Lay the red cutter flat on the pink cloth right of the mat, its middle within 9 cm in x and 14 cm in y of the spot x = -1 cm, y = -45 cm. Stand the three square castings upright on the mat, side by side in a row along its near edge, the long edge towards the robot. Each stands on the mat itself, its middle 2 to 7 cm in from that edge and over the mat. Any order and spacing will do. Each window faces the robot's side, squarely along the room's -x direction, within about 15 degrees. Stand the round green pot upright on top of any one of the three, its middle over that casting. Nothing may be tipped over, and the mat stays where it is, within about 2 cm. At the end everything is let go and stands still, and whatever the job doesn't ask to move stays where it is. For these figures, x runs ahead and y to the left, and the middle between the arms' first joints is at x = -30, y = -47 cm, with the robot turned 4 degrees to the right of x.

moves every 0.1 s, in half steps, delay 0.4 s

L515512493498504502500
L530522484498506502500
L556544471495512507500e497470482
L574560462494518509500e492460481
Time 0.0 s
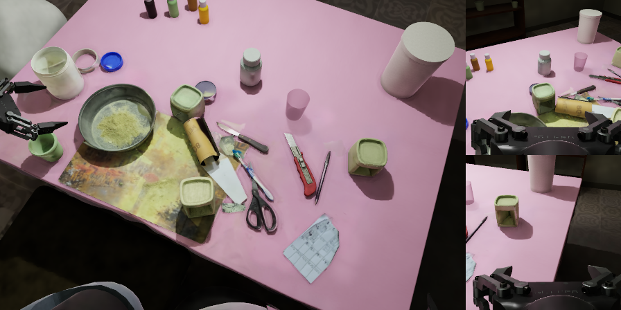C567 R614705259511558581599499487103e556661123 L412668348567557548559499419104e379643225

L590572450492522512500
L596572449494522511500
L600572449494522511500
L600572449494522511500e494478509
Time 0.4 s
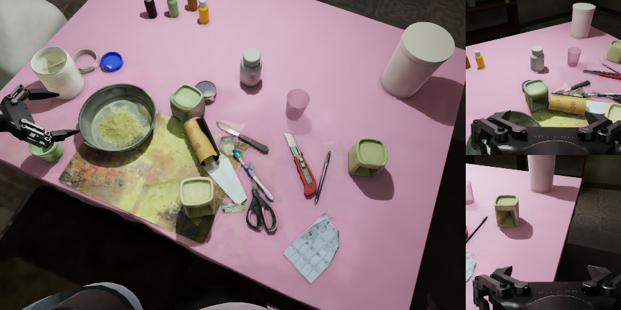C567 R614705259511558581599499487103e556661123 L421676344567561541552500415104e378641223

L600572449494524511500e491476518
L598574447494524513500
L598572447496524513500
L599570445496524511500
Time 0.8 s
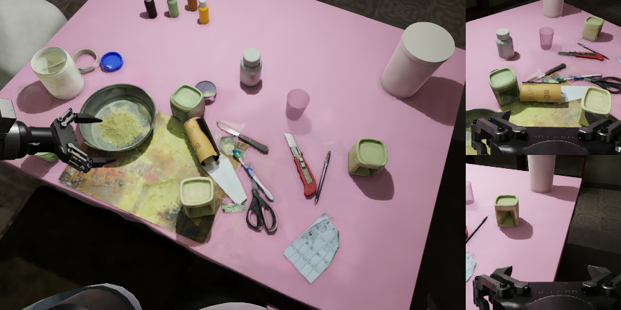C567 R614705259511558581599499487103e556661123 L440691335567568529540500408104e377637224

L590566450496520511500
L581560454496518511500
L560542464497514507500
L544530473499512504500
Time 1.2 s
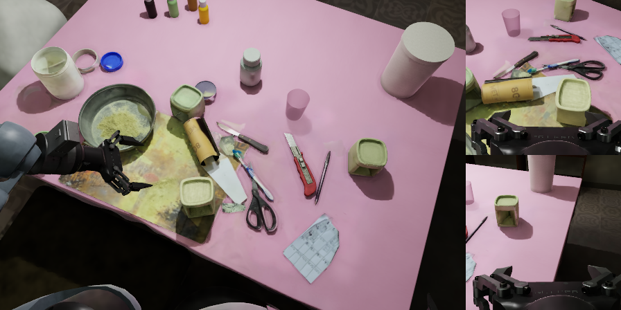C567 R614705259511558581599499487103e556661123 L459706325564575517525501403104e376633230

L520516488498506502500
L507504495
hold
hold
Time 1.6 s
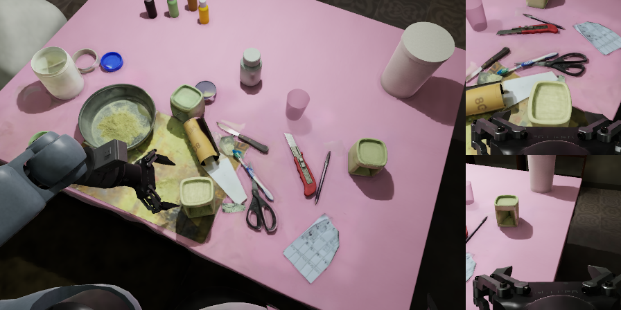C567 R614705259511558581599499487103e556661123 L471715318561579509515500401104e374631239

hold
L511518502500498502500
L519538505500494502500
L531550502
L537556503
L531544504
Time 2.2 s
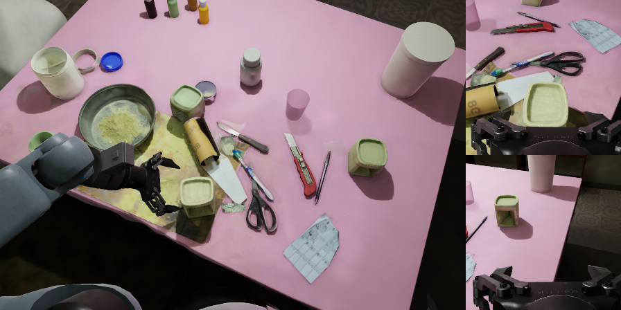C567 R614705259511558581599499487103e556661123 L473717318561579509515500401104e374630244

L519532503
L509516502500500500460
L502506502500500500460
L500500502500498500460
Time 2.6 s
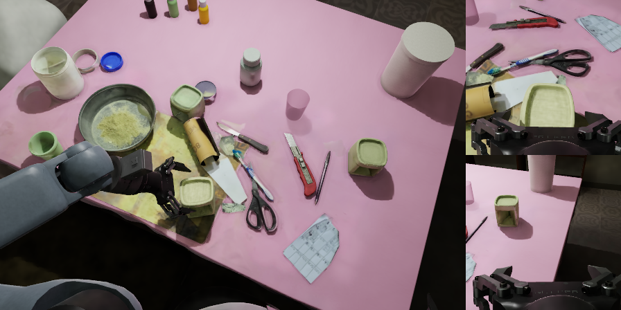C567 R614705259511558581599499487103e556661123 L480727319560579510517500401104e375629253

L500500500500500500460
L500500500500500500460
L500500500500500500460
L500484500
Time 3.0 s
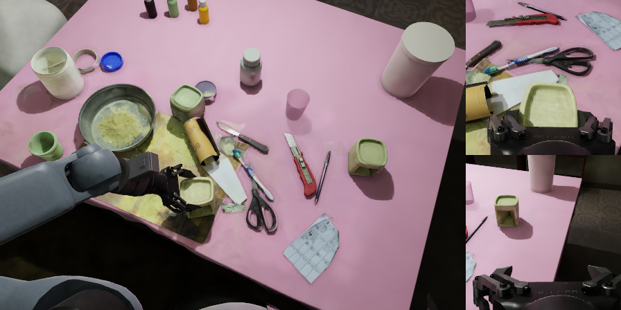C567 R614705259511558581599499487103e556661123 L481729319560579510517500401079e375628257

L500468500
L506472501
L508486500
L504496499
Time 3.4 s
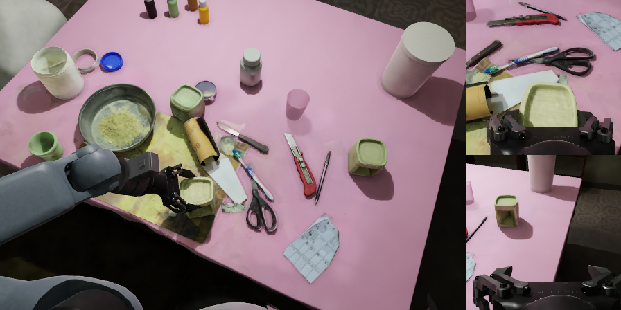C567 R614705259511558581599499487103e556661123 L480729319559580510517499401079e375628257

L502496500
L502496500
L502496500
hold
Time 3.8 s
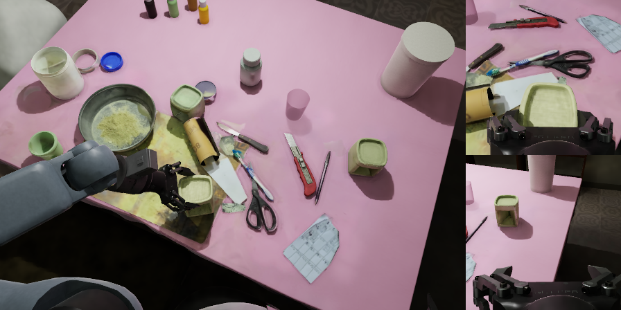C567 R614705259511558581599499487103e556661123 L480726319560580510517499402079e375629254

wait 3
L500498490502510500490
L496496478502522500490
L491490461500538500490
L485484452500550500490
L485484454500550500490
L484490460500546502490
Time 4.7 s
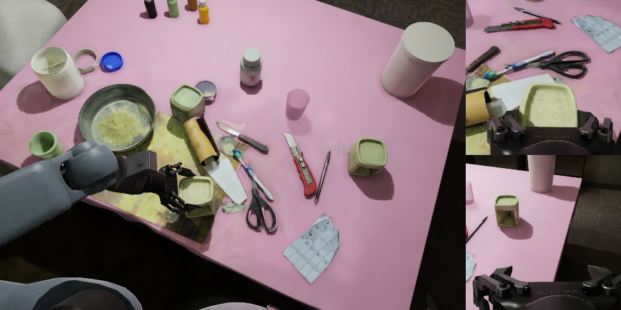C567 R614705259511558581599499487103e556661123 L481725316561579505509500400079e375628255

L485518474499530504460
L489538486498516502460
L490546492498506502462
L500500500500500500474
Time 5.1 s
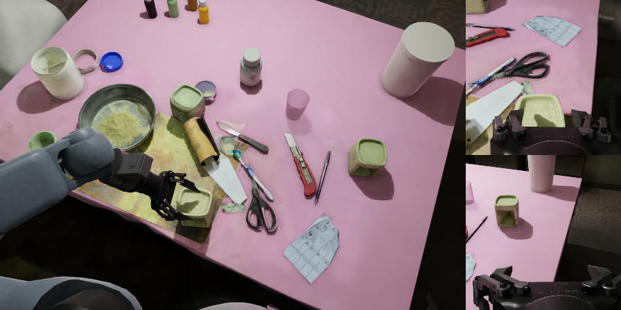C567 R614705259511558581599499487103e556661123 L478721306560579483473501404050e376626259

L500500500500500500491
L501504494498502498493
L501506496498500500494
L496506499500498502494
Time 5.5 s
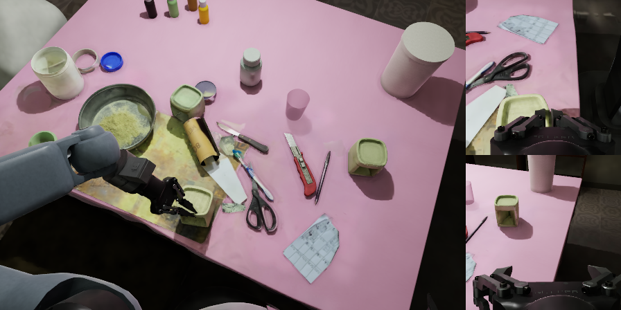C567 R614705259511558581599499487103e556661123 L478724304558579479465500406008e377624265

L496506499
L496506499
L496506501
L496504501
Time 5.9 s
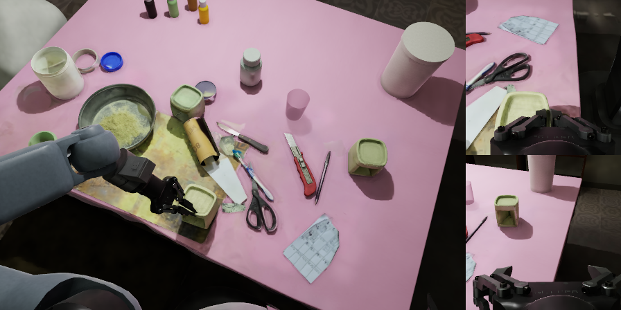C567 R614705259511558581599499487103e556661123 L479724303559578478465501407007e377624264

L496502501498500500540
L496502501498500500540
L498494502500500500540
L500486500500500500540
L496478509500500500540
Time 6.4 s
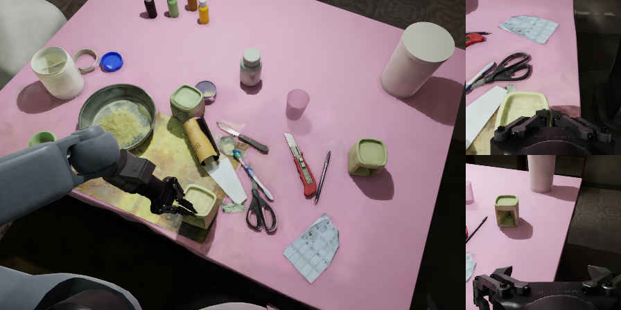C567 R614705259511558581599499487103e556661123 L479724303559578478465500406013e376624264

L493472516500500500540
L485472529502498502531
L477476539502498502518
L476482543500498502508
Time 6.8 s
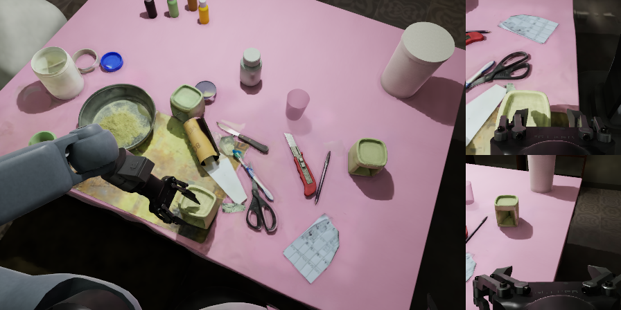C567 R614705259511558581599499487103e556661123 L478723303558578477465499406072e376624263

L476488543
L480492534
L485496527
L493496516
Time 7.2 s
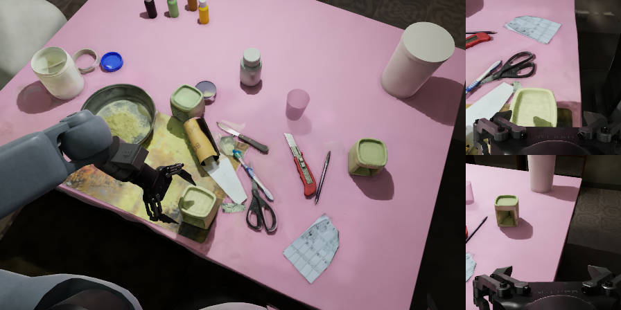C567 R614705259511558581599499487103e556661123 L474718309557579478466499406102e376625263

L497498507
hold
hold
L516514497
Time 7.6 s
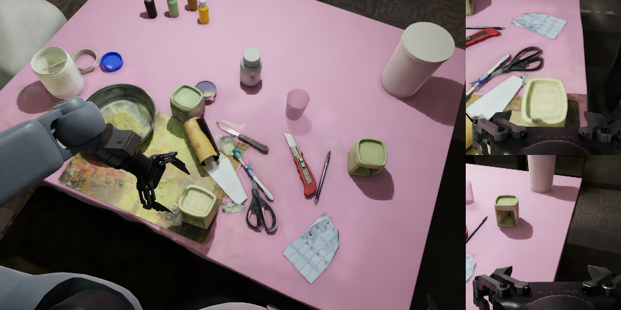C567 R614705259511558581599499487103e556661123 L471717314557579478466499406102e377624265

L531530492502498500500
L538546485
L541552480
L531542482
L522530486
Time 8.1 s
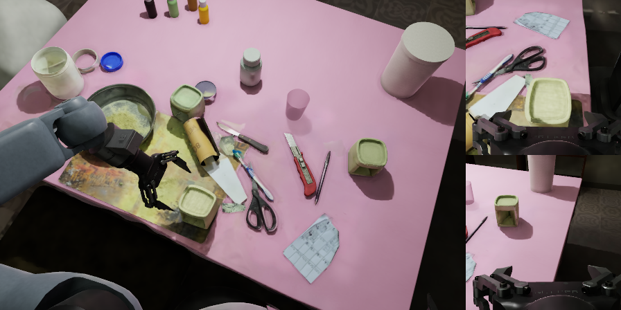C567 R614705259511558581599499487103e556661123 L474720315558579480467500406102e378623268

L511514492500500500460
L503504495500500500460
L500500498500500500460
L500500500500500500460
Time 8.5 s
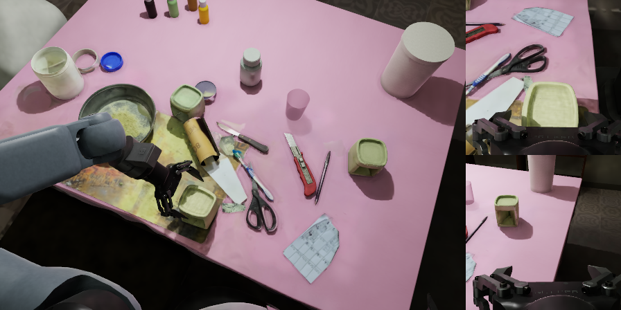C567 R614705259511558581599499487103e556661123 L481728312558579480467500406102e380620276

L500500500500500500460
L500500500500500500460
L500484500
L500468500
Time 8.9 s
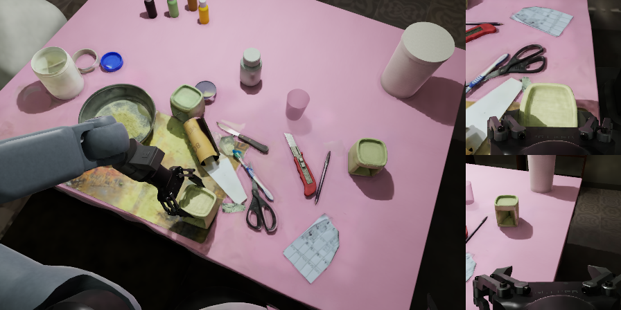C567 R614705259511558581599499487103e556661123 L481729312557579480467500406079e381619277

L507472503
L509486504
L504496501
L504496499
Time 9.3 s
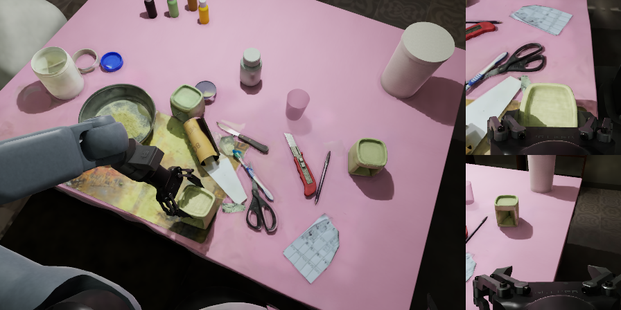C567 R614705259511558581599499487103e556661123 L480728311557580479467499406079e380620276

L504496499
L504496499
L504496501
L504496501
L502496502
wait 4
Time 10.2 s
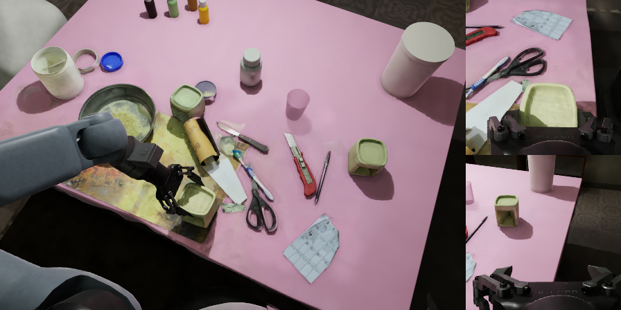C567 R614705259511558581599499487103e556661123 L481725312557579480467500406079e379620274

L488494480
L475490462
L474502460500500498490
L482512469
L489524484
L497532493
